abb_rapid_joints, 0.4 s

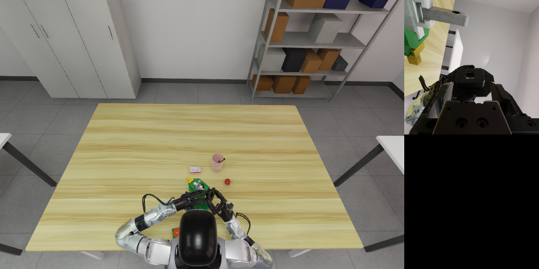R joints 1 -44 38 -24 47 -44 16, 228 -59 277, 55 59 59, -79 60 14, 53. L joints -29 62 -31 -47 11 1 -18, 225 -23 280, 38 -93 -4, 19 3 98, 54. Camera -130 5 1116, 65 -2 -76, 0 -100 3
T_ROB_R: MoveAbsJ [0.9,-43.7,38.1,-23.6,46.9,-44.5,16.0], vmax, fine, tool0;
T_ROB_R: g_MoveTo 53.3;
T_ROB_L: MoveAbsJ [-29.3,62.0,-30.6,-47.2,10.6,1.2,-18.0], vmax, fine, tool0;
T_ROB_L: g_MoveTo 53.6;

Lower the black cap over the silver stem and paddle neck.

T_ROB_R: g_MoveTo 12.5;
T_ROB_L: MoveAbsJ [-33.3,57.3,-34.9,-46.3,13.2,5.3,-20.0], vmax, fine, tool0;
T_ROB_L: g_MoveTo 53.9;
